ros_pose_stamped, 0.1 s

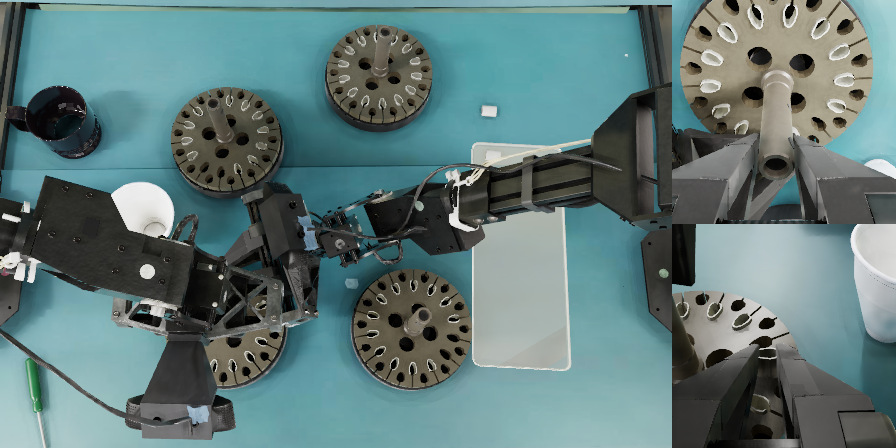R -10 132 54, -26 91 -33, 96 28 0, 8. L -56 127 109, 1 1 -100, 2 100 1, 16. Camera -157 6 797, 28 -1 -96, 0 -100 1
right_pose: {position: {x: -0.0096, y: 0.1322, z: 0.0544}, orientation: {x: -0.492, y: -0.651, z: -0.346, w: 0.463}}
right_gripper: {position: 0.0077}
left_pose: {position: {x: -0.0558, y: 0.1267, z: 0.1092}, orientation: {x: 0.011, y: 1.000, z: 0.005, w: 0.003}}
left_gripper: {position: 0.0163}

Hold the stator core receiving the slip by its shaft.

right_pose: {position: {x: -0.0094, y: 0.1322, z: 0.0523}, orientation: {x: -0.492, y: -0.652, z: -0.347, w: 0.461}}
right_gripper: {position: 0.0000}
left_pose: {position: {x: -0.0559, y: 0.1268, z: 0.1091}, orientation: {x: 0.011, y: 1.000, z: 0.005, w: 0.003}}
left_gripper: {position: 0.0000}
